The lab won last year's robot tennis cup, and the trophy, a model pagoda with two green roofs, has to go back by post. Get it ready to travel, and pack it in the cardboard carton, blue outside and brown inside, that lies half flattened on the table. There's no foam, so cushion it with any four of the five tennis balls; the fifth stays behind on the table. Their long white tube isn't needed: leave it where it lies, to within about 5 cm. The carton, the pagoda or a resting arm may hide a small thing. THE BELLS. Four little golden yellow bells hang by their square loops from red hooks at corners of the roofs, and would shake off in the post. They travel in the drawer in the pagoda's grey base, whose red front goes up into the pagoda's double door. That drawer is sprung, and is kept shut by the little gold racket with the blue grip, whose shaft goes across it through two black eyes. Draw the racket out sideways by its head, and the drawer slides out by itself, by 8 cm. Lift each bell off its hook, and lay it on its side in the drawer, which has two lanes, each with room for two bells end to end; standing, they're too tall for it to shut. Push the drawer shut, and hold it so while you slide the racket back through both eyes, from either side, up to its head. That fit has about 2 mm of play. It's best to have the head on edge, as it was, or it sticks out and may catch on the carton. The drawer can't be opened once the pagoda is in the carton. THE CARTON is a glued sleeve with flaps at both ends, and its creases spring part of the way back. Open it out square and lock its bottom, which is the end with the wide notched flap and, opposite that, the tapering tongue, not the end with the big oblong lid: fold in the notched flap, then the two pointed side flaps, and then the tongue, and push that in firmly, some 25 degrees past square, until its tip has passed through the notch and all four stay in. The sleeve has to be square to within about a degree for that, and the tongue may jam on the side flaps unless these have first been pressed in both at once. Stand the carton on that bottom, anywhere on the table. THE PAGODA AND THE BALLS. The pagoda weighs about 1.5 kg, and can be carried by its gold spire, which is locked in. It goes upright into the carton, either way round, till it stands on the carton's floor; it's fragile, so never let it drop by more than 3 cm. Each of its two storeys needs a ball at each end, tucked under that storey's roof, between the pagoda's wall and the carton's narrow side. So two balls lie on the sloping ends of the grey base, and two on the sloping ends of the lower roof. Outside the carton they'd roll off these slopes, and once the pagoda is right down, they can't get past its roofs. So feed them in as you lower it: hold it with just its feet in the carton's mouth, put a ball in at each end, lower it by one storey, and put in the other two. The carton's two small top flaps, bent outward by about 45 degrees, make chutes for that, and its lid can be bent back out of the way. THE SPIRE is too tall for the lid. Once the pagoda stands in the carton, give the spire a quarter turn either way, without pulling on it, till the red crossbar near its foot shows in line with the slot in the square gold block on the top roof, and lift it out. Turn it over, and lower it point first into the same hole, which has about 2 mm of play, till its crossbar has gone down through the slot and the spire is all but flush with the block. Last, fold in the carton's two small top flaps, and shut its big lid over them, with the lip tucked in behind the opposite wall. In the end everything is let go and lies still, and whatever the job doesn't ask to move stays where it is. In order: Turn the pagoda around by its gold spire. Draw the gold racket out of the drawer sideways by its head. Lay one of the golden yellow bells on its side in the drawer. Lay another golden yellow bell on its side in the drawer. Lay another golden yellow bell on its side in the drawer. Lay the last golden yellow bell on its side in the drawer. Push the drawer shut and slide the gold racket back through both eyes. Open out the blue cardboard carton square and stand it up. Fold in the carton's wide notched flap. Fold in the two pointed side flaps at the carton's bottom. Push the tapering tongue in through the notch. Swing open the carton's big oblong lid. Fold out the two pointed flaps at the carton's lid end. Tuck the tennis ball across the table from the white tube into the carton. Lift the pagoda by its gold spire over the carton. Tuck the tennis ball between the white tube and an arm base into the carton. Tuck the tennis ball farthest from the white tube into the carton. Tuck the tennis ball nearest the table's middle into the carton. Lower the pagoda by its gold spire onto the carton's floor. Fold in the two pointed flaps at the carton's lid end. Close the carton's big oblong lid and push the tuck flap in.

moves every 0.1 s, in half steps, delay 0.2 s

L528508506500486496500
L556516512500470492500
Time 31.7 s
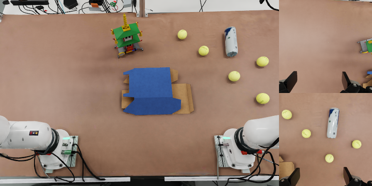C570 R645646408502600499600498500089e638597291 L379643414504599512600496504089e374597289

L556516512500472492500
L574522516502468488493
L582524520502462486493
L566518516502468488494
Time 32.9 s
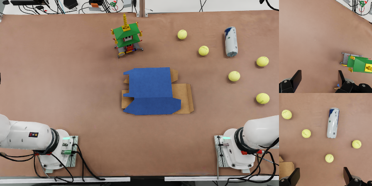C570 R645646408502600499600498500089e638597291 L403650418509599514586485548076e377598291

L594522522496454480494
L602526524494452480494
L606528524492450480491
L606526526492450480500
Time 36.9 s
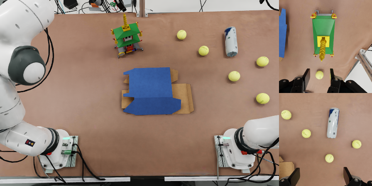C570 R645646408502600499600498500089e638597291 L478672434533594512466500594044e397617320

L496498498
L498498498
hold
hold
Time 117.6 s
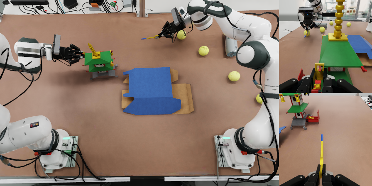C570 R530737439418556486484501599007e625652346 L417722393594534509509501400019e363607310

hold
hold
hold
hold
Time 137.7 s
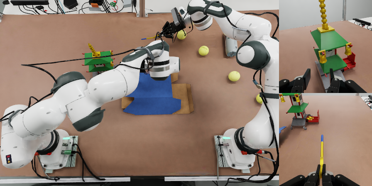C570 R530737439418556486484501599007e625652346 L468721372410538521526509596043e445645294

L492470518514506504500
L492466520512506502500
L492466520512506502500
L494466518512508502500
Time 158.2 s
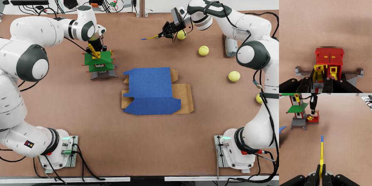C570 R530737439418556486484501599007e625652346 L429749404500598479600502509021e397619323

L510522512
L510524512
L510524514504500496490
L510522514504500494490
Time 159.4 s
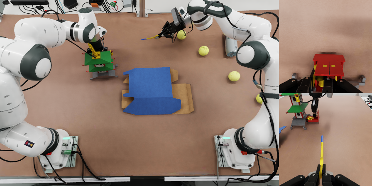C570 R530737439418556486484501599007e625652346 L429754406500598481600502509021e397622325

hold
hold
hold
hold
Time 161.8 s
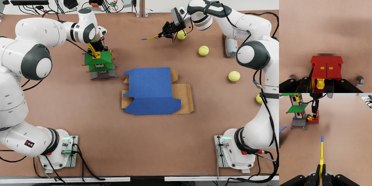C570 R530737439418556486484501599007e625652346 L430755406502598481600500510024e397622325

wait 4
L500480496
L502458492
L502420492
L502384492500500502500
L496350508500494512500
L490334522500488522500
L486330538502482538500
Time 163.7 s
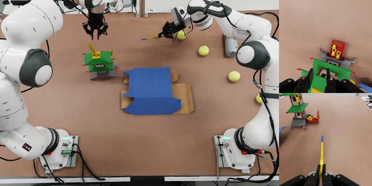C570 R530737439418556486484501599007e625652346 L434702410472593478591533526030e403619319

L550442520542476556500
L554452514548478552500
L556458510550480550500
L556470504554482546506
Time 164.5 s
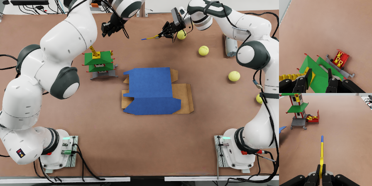C570 R530737439418556486484501599007e625652346 L452692405437578497564554555036e423631316

L546510488564488534500
L538520488566490532500
L530528486566492530500
L522538490568496526500
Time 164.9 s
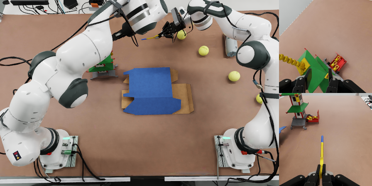C570 R530737439418556486484501599007e625652346 L461696400426567509552548571038e431635310

L518546492570498522500
L508552496568502518506
L502548500562504514506
L496538506554506512505
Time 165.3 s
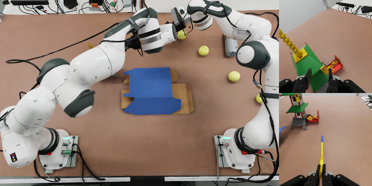C570 R530737439418556486484501599007e625652346 L466705394419554521544533584038e437637304

L492526512548506510500
L492518518542506506500
L494510520538508506500
L498506522534508504500
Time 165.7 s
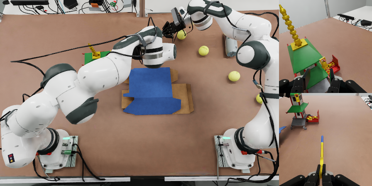C570 R530737439418556486484501599007e625652346 L466714390416545530542518589044e440638299

L500502522530508504500
L502500522528508504500
L502500522528510504500
L504500522528510504500
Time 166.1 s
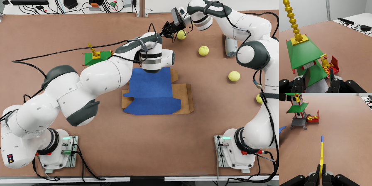C570 R530737439418556486484501599007e625652346 L464718389415541533541511590044e440638297

L504500522526510504500
L506494522524510504500
L508488524520510504500
L508484526520510502500
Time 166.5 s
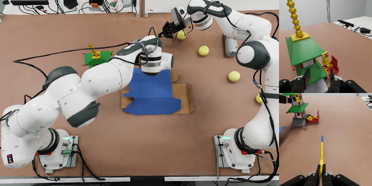C570 R530737439418556486484501599007e625652346 L463720389415539535541508591044e441639296

L510482526518510502500
L510482526518510502500
L510484524518510502500
L508486518514508502500
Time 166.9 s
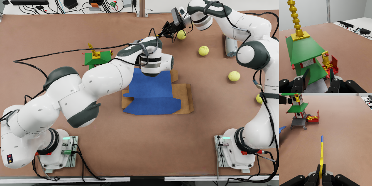C570 R530737439418556486484501599007e625652346 L463721389415538536541506591044e441639296

L504492510510504502500
L502496506
L500498504
L498500504
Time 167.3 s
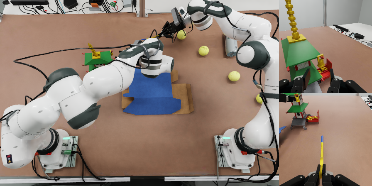C570 R530737439418556486484501599007e625652346 L465719391416534542545501589044e442639295

hold
hold
hold
hold
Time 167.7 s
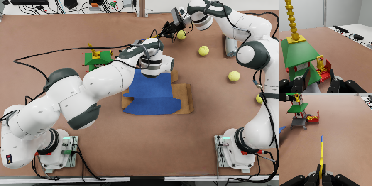C570 R530737439418556486484501599007e625652346 L464718392416534542545500589044e442639295

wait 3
L484508508
L468514514
L466514514
L460512514
L464508510
L468504508
L476500502
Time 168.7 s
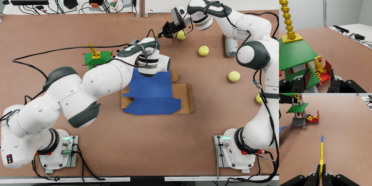C570 R530737439418556486484501599007e625652346 L460721395415533542544500590044e441639296

L478496500
L478494498
L480494498
L478494498
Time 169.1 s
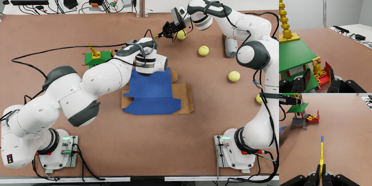C570 R530737439418556486484501599007e625652346 L457723397415533542544500590044e441639297

L478494500
L478494498
L482492496
L486490494
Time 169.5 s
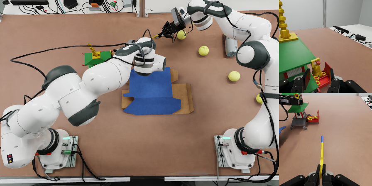C570 R530737439418556486484501599007e625652346 L455724398415532542544500590044e441639297

L490488492
L492486490
L494488490
L496492492
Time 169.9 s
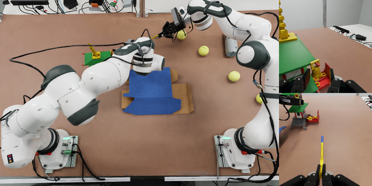C570 R530737439418556486484501599007e625652346 L453724398415533542544500590044e440638298

L500496492
L502502494
L502504494500500502460
L500504496500500502460
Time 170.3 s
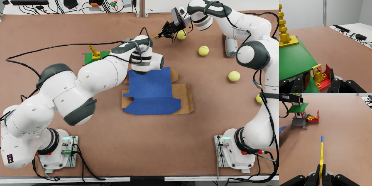C570 R530737439418556486484501599007e625652346 L453722398416535542545500589044e438635297

L500504498500498502460
L500500502500498502474
L500498502500498502480
L500498502500498502480
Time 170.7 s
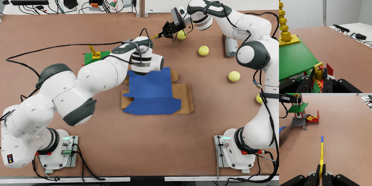C570 R530737439418556486484501599007e625652346 L453723397416534542545500589020e438635297

L500498502500498502480
hold
hold
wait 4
L502504502
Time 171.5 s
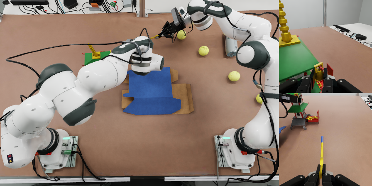C570 R530737439418556486484501599007e625652346 L453723397416534542545500589020e438635297

L502504502
L502504502
L502504502
L502504502
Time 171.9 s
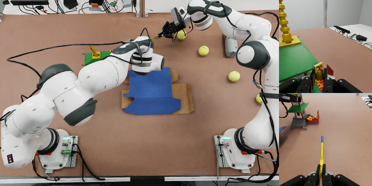C570 R530737439418556486484501599007e625652346 L453722397415533542544500590020e439635297

L502504502
L502504502
L502502502
L502502502
L502504502
L502504500
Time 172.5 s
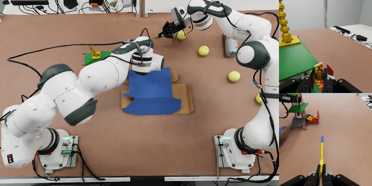C570 R530737439418556486484501599007e625652346 L453723397415533541544500590020e439636297

L502504500
L502504500
L502504500
L502504500
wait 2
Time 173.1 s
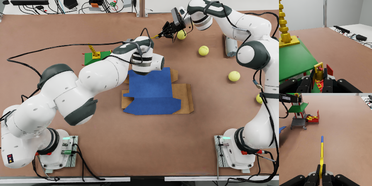C570 R530737439418556486484501599007e625652346 L453723397415533542544501590020e439636297

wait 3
L502498500
L504494500
L506492502
L506490502
L504492502
L502494500
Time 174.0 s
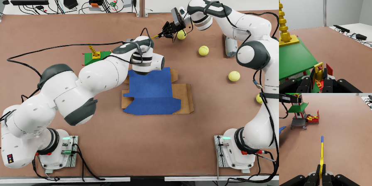C570 R530737439418556486484501599007e625652346 L453723397416534542544501590020e439636297

L500496500
L500496498
L500496498
L500496498
L498496498
L498496498
L498498498
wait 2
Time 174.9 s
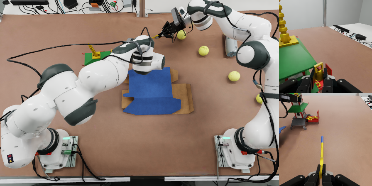C570 R530737439418556486484501599007e625652346 L454722398416534542544500590020e439636297

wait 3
L504498500
L506498500
L508498500
L510498500
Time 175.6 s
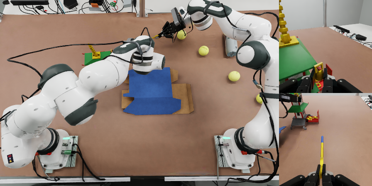C570 R530737439418556486484501599007e625652346 L454722398415534541544501590020e439636297

L512498500
L514498500
L516498500
L518496500
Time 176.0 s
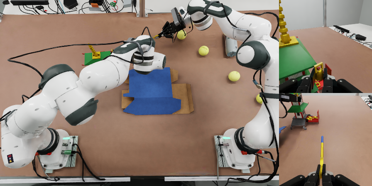C570 R530737439418556486484501599007e625652346 L455721398415534541544501590020e439637297

L520496500
L522494500
L520496498
L516498498
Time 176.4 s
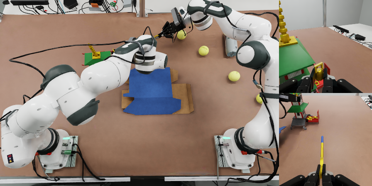C570 R530737439418556486484501599007e625652346 L457721398415534541544501590020e440638298

L510500498
L506502498
L504502498
hold
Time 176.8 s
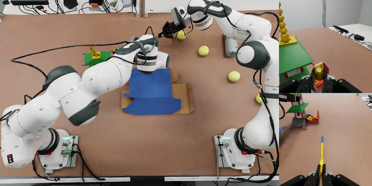C570 R530737439418556486484501599007e625652346 L459720398415534541544501590020e441639298

hold
hold
hold
hold
hold
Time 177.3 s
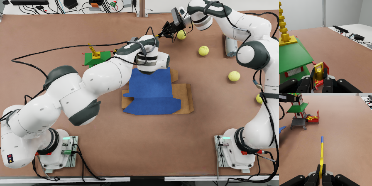C570 R530737439418556486484501599007e625652346 L460720398415534541544501590020e441640298

hold
L516494502
L534490504
L546470504498500498490
L550456506494500498490
L538444504478500496490
L524438502466498494490
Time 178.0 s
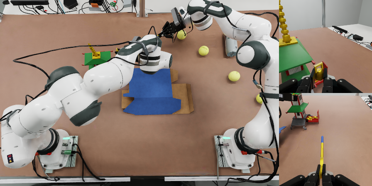C570 R530737439418556486484501599007e625652346 L464718398416534542544501590020e442641298

L506436508456498492490
L492436514452500488490
L480440522450500484490
L472440524448502482490
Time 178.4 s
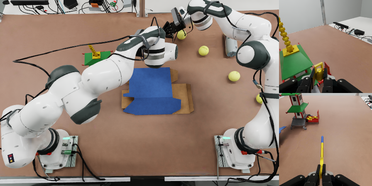C570 R530737439418556486484501599007e625652346 L468709398416540535544515588020e441642300

L466444526448504480490
L464450526450504478490
L462458526452506478490
L460464526452508476490
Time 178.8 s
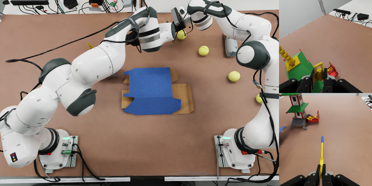C570 R530737439418556486484501599007e625652346 L463701402419554523547535581020e436639306

L460472526454508474490
L460476526456510472490
L460484526458510470490
L460488524460512470490
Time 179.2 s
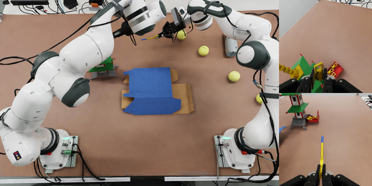C570 R530737439418556486484501599007e625652346 L457697407426567511554548569020e430636313

L460498520462512468490
L462504516462514466490
L464514514466516462490
L466522514470516460490
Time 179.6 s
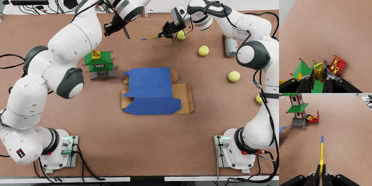C570 R530737439418556486484501599007e625652346 L450697411437578498564554554020e423635319

L468534510474518458490
L466544500474518458490
L466558488478520456490
L468566480480520456490
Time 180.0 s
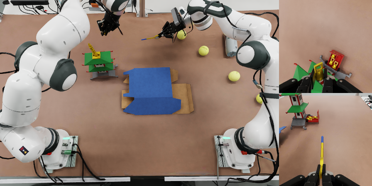C570 R530737439418556486484501599007e625652346 L445702415452587488578548539020e416633324

L470576468484520456490
L474580460488520456490
L480562458492514466490
L484562452496514468490
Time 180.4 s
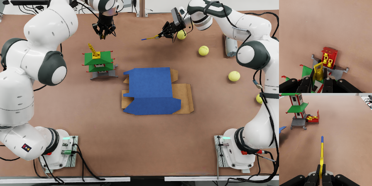C570 R530737439418556486484501599007e625652346 L441714416470594481591534526020e408628325

L488562450498514470490
L490566452500514470490
L490544456502508478490
L490536458502506480490
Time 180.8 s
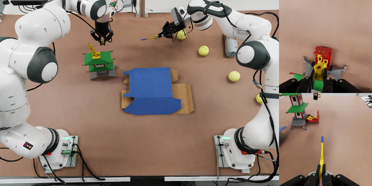C570 R530737439418556486484501599007e625652346 L439725414484596479597520517020e402623324

L492528462504506482490
L496526464504506484490
L494524466504506486490
L494518466504504486490
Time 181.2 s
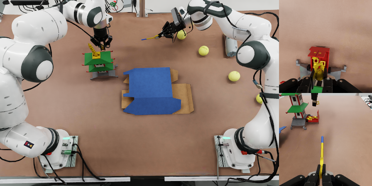C570 R530737439418556486484501599007e625652346 L438734411492597479599511513020e399621324

L496512470504504488490
L494508472504502490490
L496506472504502490490
L496506474504502490490
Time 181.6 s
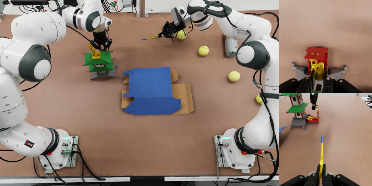C570 R530737439418556486484501599007e625652346 L438738409496598479599506511020e398621324

L496506474504502490490
L496500474504502492490
L496496476504500494490
L496490478504500496490
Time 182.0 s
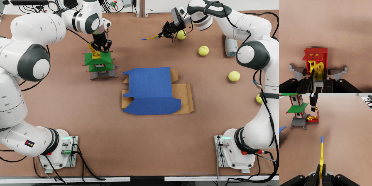C570 R530737439418556486484501599007e625652346 L438741408499598479600503509020e397621324

L498488480504500496490
L498488480504500496490
L498488480
L494490478
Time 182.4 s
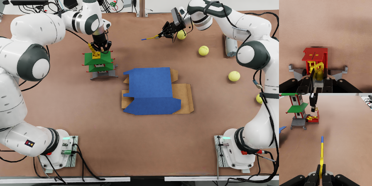C570 R530737439418556486484501599007e625652346 L438742408500598479600502509020e397620324

L492496476
L490506478
L494512484
L498512492
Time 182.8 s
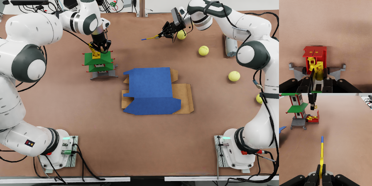C570 R530737439418556486484501599007e625652346 L438739407502598481600500509020e396618321

L502510500
L504504506
L504502508
L502502508
